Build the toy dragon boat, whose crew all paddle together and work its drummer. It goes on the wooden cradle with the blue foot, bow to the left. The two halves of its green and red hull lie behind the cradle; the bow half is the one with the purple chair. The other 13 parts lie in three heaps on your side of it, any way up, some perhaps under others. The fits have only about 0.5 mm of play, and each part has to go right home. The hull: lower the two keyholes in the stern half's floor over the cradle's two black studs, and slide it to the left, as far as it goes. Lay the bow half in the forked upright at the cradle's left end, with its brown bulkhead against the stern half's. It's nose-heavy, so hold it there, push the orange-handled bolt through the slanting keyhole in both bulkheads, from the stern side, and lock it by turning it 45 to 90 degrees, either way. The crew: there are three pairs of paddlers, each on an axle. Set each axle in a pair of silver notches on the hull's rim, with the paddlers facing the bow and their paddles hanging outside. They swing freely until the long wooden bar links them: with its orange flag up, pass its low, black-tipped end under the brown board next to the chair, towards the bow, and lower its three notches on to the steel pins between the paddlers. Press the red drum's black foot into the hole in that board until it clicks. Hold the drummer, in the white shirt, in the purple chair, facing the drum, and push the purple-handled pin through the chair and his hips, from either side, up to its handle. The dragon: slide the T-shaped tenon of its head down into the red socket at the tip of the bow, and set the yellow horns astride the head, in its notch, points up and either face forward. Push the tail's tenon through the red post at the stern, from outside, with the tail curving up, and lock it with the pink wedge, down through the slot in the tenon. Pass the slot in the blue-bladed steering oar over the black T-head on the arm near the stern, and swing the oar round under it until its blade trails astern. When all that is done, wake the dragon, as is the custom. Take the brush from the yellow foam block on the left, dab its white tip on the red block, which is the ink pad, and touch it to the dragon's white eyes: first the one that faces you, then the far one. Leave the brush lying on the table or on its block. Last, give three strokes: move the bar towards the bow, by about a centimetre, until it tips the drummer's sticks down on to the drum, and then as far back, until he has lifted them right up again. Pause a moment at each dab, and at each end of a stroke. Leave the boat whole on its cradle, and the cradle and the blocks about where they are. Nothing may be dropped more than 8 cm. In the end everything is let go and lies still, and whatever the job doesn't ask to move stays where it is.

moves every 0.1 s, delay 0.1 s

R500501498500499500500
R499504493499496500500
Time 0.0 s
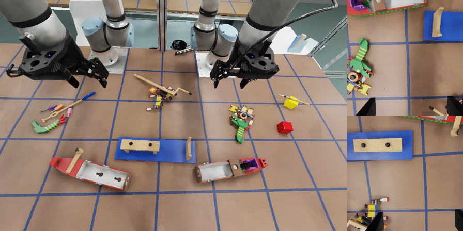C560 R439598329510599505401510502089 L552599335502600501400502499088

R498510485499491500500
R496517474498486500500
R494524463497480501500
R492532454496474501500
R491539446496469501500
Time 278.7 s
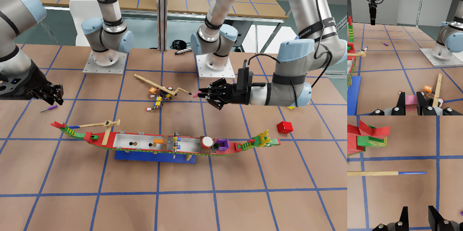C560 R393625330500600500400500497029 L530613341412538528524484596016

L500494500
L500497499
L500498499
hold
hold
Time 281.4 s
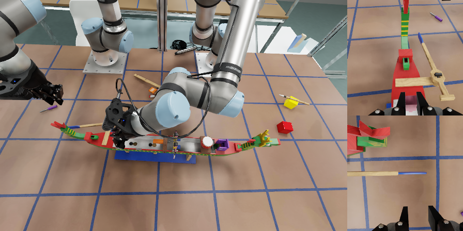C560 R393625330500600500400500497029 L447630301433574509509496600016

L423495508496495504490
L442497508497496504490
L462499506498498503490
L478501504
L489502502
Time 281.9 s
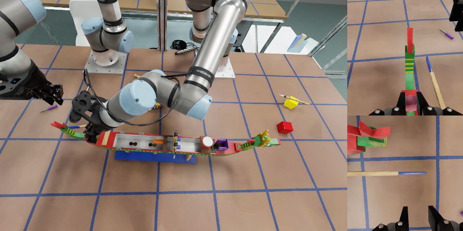C560 R393625330500600500400500497029 L425627303430571502504501600016

L495502501
L498503501
L499503500
L500502500
hold
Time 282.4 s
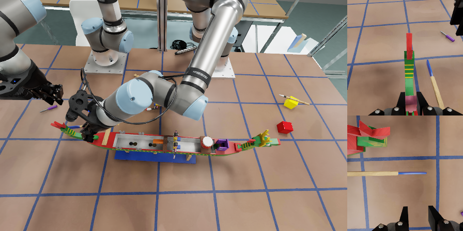C560 R393625330500600500400500497029 L424628304430571502504501600016

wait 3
L500502500
L500504500
L500505500
L500506500
L500507500
L500507500
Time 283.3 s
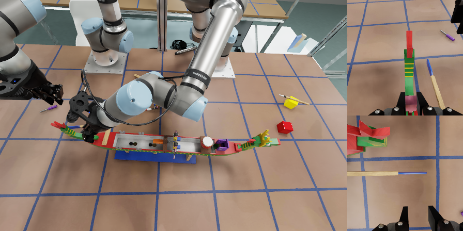C560 R393625330500600500400500497029 L424629304430571502504501600016

L500506500
L500506500
L500505500
L500505500
L500504500
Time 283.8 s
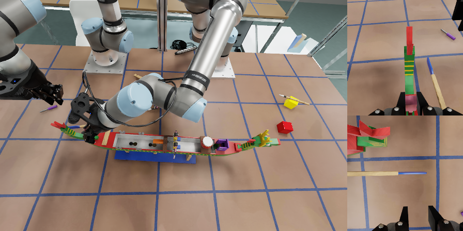C560 R393625330500600500400500497029 L424631304430571502504501600016

L500504500
L500504500
L500504500
L500504500
L500504500
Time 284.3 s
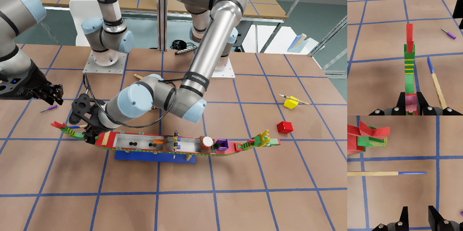C560 R393625330500600500400500497029 L424632304430571502504501600016

L500504500
L500504500
L500504500
L500503500
L500503500
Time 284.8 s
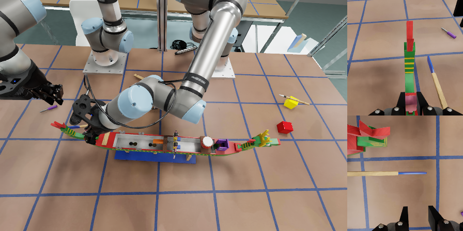C560 R393625330500600500400500497029 L424633304430571502504501600016

L500502500
L500502500
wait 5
L500501500
L500502500
L500504500
L500504500
L500505500
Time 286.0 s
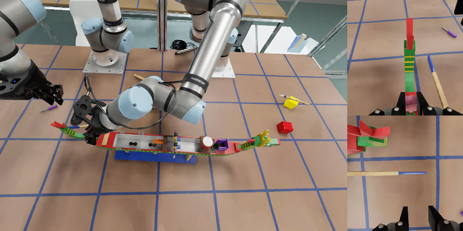C560 R393625330500600500400500497029 L424634304430571502504501600016

L500505500
L500505500
L500505500
L500505500
L500504500
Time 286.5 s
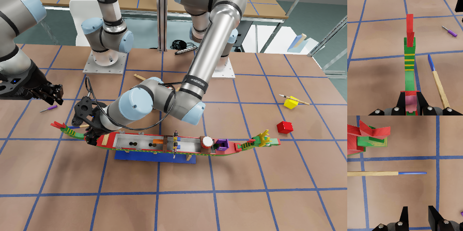C560 R393625330500600500400500497029 L424635304430571502504501600016

L500504500
L500504501
L500505501
L500505501
L500504500
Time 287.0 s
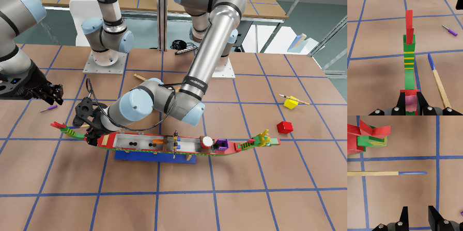C560 R393625330500600500400500497029 L424636304430571502504501600016

L500503500
L500502500
hold
hold
hold
L500500500500500500514
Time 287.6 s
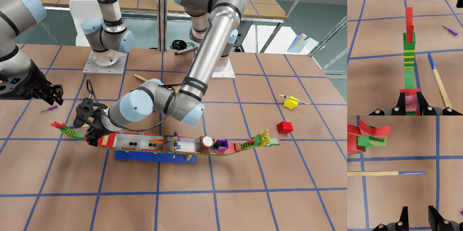C560 R393625330500600500400500497029 L424637304430571502504501600016

L500500500500500500514
L500500500500500500514
L500500500500500500514
L500500500500500500510
hold
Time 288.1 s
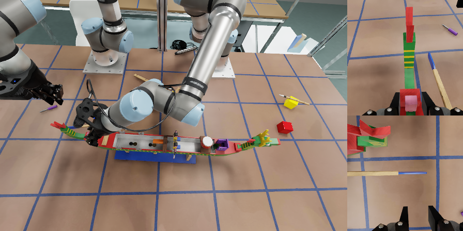C560 R393625330500600500400500497029 L424637304430571502504501600029

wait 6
L502498500
L504497500
L508492500
L512488500
L515483499
L514484499
L510487499
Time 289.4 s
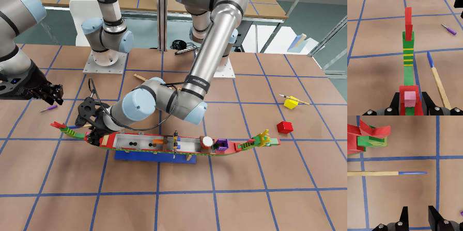C560 R393625330500600500400500497029 L426635304430571502504501600029

L507491499
L504494500
L502496500
L501496500
L501497500
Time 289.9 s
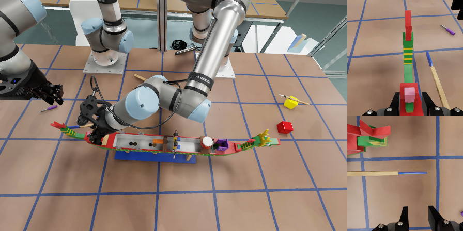C560 R393625330500600500400500497029 L428634304430571502504501600029

L500497500
L500498500
hold
hold
hold
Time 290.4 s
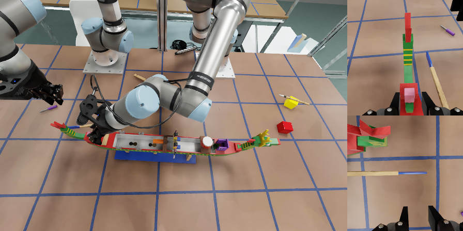C560 R393625330500600500400500497029 L428633304430571502504501600029

hold
L500494500
L500488500
L500482500
L500482499
L500486499
L500491499
L500495500
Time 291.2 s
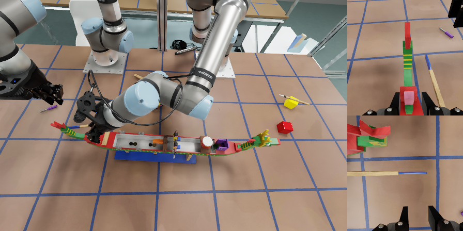C560 R393625330500600500400500497029 L428629304430571502504501600029

L500497500
hold
hold
hold
L503501498501499499500
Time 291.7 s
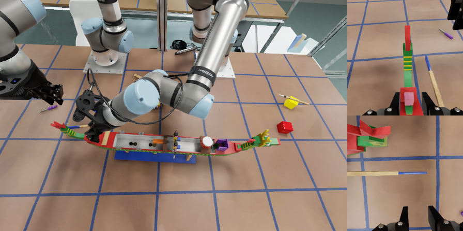C560 R393625330500600500400500497029 L428628304430571502504501600029

L514502493503494497500
L531503487507488494500
L552504480512479489500
L575506475517471485500
L596507472520463482500
L616507473523456479500
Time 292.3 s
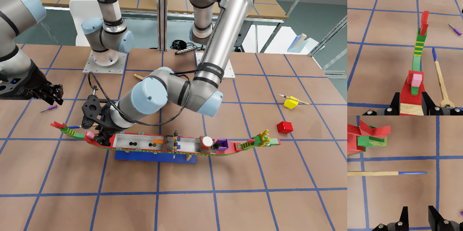C560 R393625330500600500400500497029 L442628298437578497485491598029

L633506477525450477500
L606505484520460482500
L615503490520457481500
L623502497520454480500
L637500504520449478500
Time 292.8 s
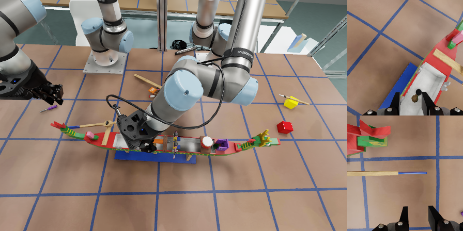C560 R393625330500600500400500497029 L477629292457590492440479577029

L611499506516459482500
L614497513515457481500
L614495519514457481500
L618493525514455480500
L616492530513456480500
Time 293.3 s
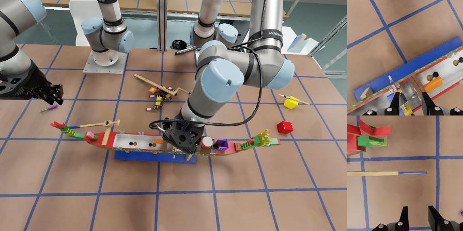C560 R393625330500600500400500497029 L513628295481598493409484538029

L605492531511460482500
L588492529509466485500
L565494523507475489500
L542496516504484493500
L524499510503491496500
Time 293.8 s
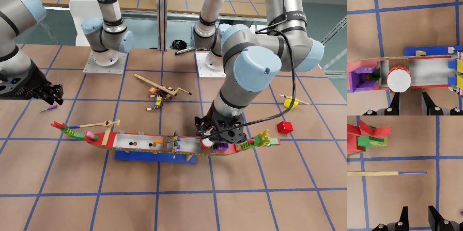C560 R393625330500600500400500497029 L540625303498600499400498502029

L512500506502495497500
L506501503
L503502502
L501501501
hold
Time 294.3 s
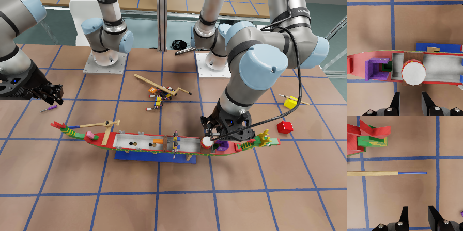C560 R393625330500600500400500497029 L543625304500600501400500498029

hold
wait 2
R506502500500499500500
R523506501499495499500
R550514503498490499500
R581522509497483498500
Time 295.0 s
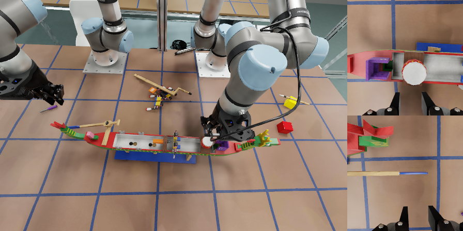C560 R395625330500600500400500496029 L543625304501600501400501497029

R612529519495476498500
R637535533494470497500
R612529531495476498500
R623532546494472497500
R630534563494470496500
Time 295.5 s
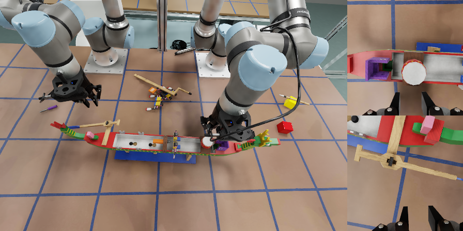C560 R426634335503600496404501473029 L543625304501600501400501497029

R604527555495475497500
R612529573495472496500
R611530588495470495500
R587524574496476496500
R586525587496474495500
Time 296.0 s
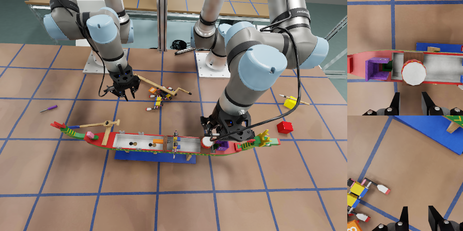C560 R460643354508599492416503446029 L543625304501600501400501497029

R578524593496474495500
R572523598497473495500
R561521592497476496500
R545516574498481497500
R528510551499487498500
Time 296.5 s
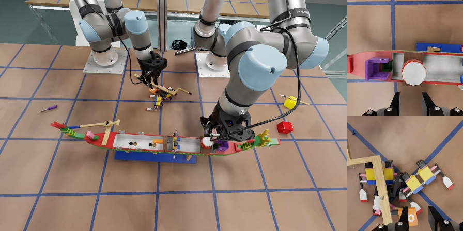C560 R484650381515598491433504426029 L543625304501600501400501497029

R516506530499493498500
R508503516500496499500
R504501508
R502500504
R501500502
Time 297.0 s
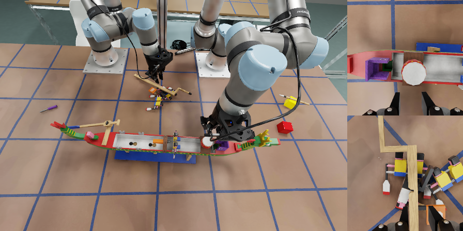C560 R489652390518598492440504420029 L543625304501600501400501497029

hold
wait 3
R500506499
R501512499
R502518498
R503522498
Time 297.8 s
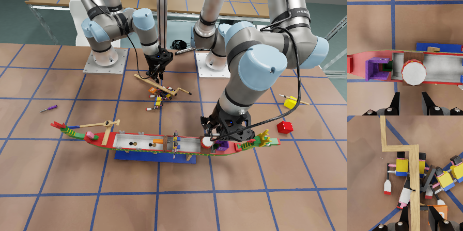C560 R489653391518598492440505420029 L543625304501600501400501497029

R504524498
R504525498501500499500
R503521498
R503521498
R503521498
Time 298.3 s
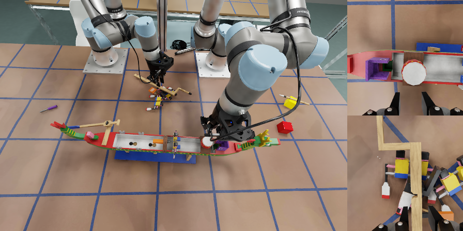C560 R490659390518598493440505420029 L543625304501600501400501497029

R503519498
R503516498
R502512499
R501508499
R501505500
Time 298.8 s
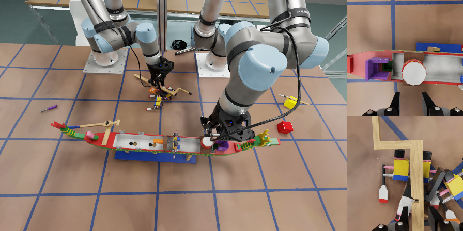C560 R491664390519598493440506420029 L543625304501600501400501497029

R500503500500500500472
R500502500500500500472
R500502500500500500472
hold
R500501500500500500482
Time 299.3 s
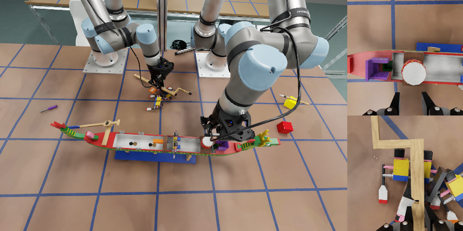C560 R491665390519598493440506420016 L543625304501600501400501497029

R500501500500500500484
R500501500500500500484
R500501500500500500484
hold
hold
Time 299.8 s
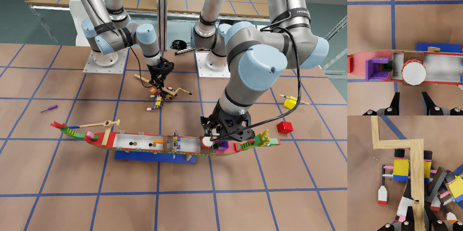C560 R492665389519598492440506420016 L543625304501600501400501497029

hold
R499501501
R499499501
R498497501
R498491501
R499485501
R500479500
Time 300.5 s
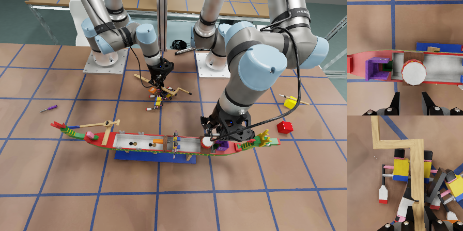C560 R491664390519598493440506420016 L543625304501600501400501497029

R500476499
R500474499
R500474499
R500474499
R500480499
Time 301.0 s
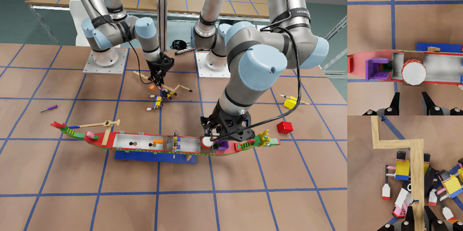C560 R491658390519598493440506420016 L543625304501600501400501497029

R501486499
R501491499
R501495499
R500496499
R500497499
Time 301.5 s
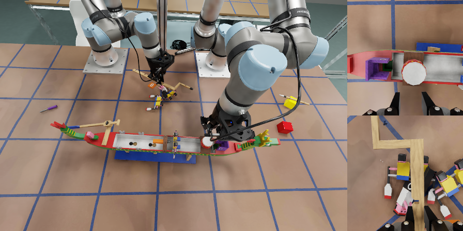C560 R491655390519598493440506420016 L543625304501600501400501497029

R500498499
hold
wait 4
R500494500
R500488501
R500482501
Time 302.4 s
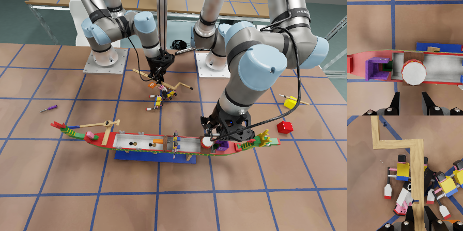C560 R491653390519598493440506420016 L543625304501600501400501497029

R500483501
R500487501
R500492501
R500495501
R500498500
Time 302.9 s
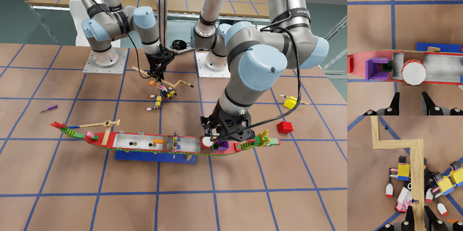C560 R491650390519598493440506420016 L543625304501600501400501497029

R500499500
hold
R495503494
R480510479500502503490
R457521458501504505490
R430532439502506508490
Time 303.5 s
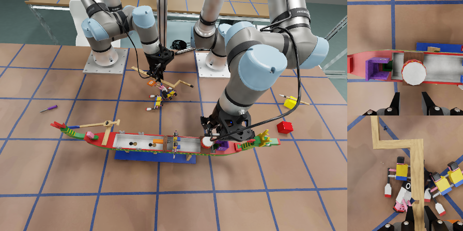C560 R489650387518598492440505420016 L543625304501600501400501497029

R402542426503508511490
R416536440503507509490
R401539442504507509490
R393540448505508509490
R385541454506508509490
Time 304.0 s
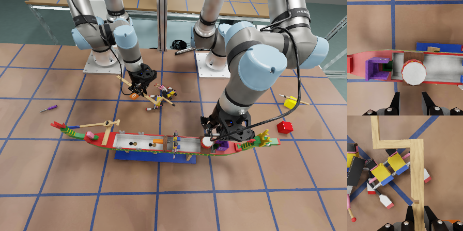C560 R463660367508599494434501425016 L543625304501600501400501497029

R408533468505506507490
R417529477506505505490
R437522486505504504490
R456516492504503502490
R473510496502502501490
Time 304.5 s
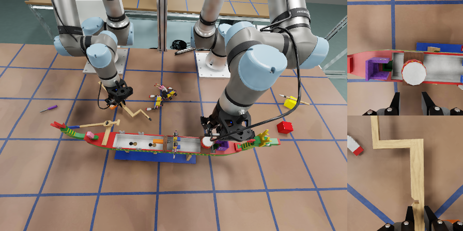C560 R437669358502600499429500429016 L543625304501600501400501497029

R485507499
R493504500
R496503501
R498502501
R499502501
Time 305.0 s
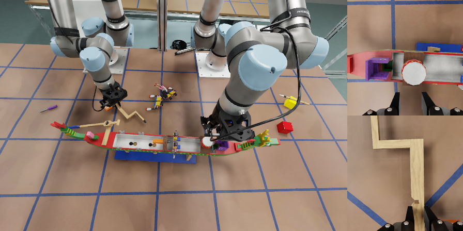C560 R434670358501600500429501430016 L543625304501600501400501497029

hold
hold
hold
R501502500
R501503500
R501505500
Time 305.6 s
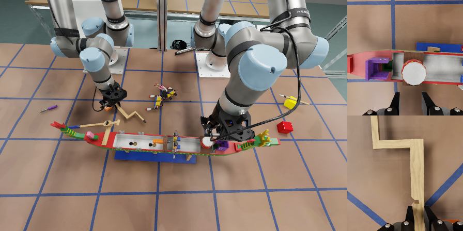C560 R433671358501600500428501430016 L543625304501600501400501497029

R501506500
R500505500
R500505500
R500505500
R500504500
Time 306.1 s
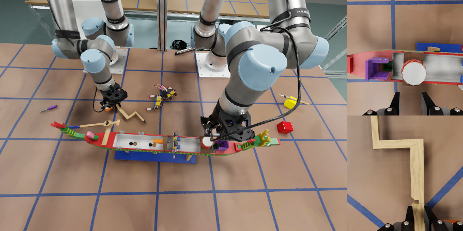C560 R433673358501600500428501430016 L543625304501600501400501497029

R500504500
R500504499
R500504499
R500504499
R500504500
